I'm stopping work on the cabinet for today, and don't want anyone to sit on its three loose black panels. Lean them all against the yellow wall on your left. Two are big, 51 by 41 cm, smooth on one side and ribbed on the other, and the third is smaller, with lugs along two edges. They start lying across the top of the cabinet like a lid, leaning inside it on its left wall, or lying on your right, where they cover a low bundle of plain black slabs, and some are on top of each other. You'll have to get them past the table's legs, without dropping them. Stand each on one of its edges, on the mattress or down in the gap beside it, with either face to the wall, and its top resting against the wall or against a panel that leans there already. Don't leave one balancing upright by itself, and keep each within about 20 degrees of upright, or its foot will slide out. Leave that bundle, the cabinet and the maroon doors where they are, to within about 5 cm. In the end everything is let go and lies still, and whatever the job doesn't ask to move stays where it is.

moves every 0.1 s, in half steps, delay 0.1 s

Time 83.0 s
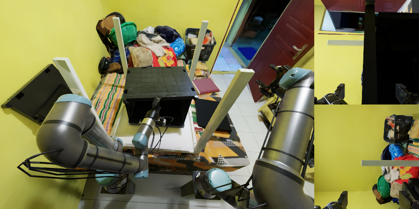C550 R633589379473499596500600500087 L508653385534505594501600494087

L487504511502494502500
L495502507
L498500502
hold
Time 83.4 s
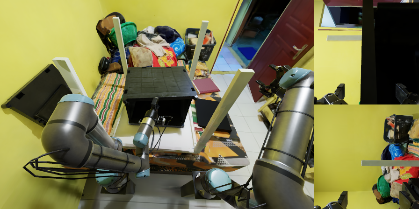C550 R633589379473499596500600500087 L505653387530505595500600495087

hold
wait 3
L503500512
L506502523
L510502535
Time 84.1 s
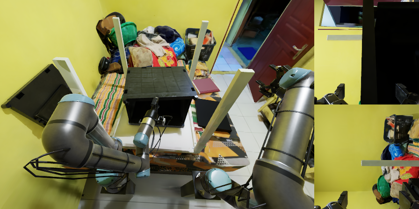C550 R633589379473499596500600500087 L505653387530505595500600495087

L511502543
L510502537
L510502539
L510502539
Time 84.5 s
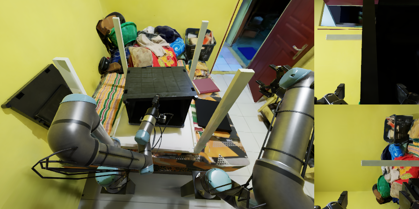C550 R633589379473499596500600500087 L507653391530505595500600495087

L513500543
L510500539
L510500537
L510502535
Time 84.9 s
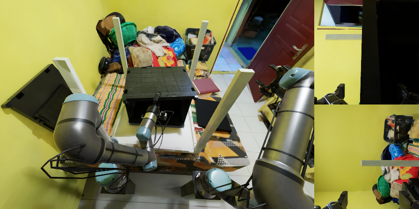C550 R633589379473499596500600500087 L508653396530505595500600495087

L507502527498500500460
L504502518498500500460
L501500512498500500460
L501500506
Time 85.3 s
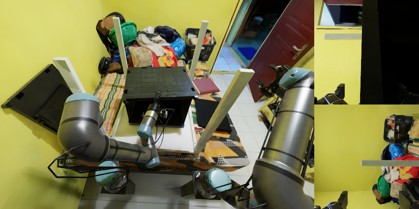C550 R633589379473499596500600500087 L509653399530505595500600495081

L500500504500500500460
L498500502500500500460
L498500500500500500460
L498500500500500500460
